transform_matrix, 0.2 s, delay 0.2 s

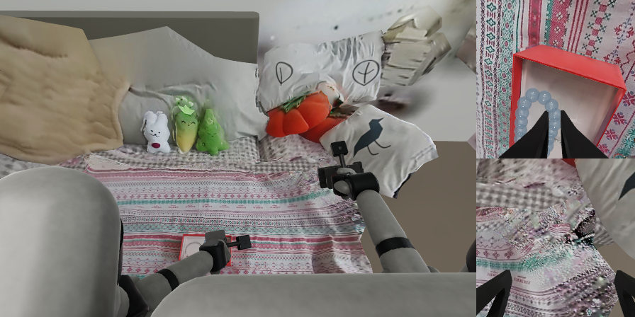R 591 -280 280, 74 -14 -66, 2 -98 22, 89. L 415 126 81, 38 0 -92, -91 -17 -38, 10. Base. Camera 65 58 901, 69 0 -72, -1 -100 0
right matrix: 0.674 0.017 0.739 0.591 0.174 -0.975 -0.136 -0.280 0.718 0.220 -0.660 0.280; gripper: 0.089
left matrix: 0.157 -0.910 0.385 0.415 -0.986 -0.168 0.004 0.126 0.061 -0.380 -0.923 0.081; gripper: 0.010
base: 0.000 0.000 0.000

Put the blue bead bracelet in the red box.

left matrix: 0.159 -0.909 0.385 0.417 -0.986 -0.169 0.008 0.128 0.058 -0.381 -0.923 0.068; gripper: 0.000
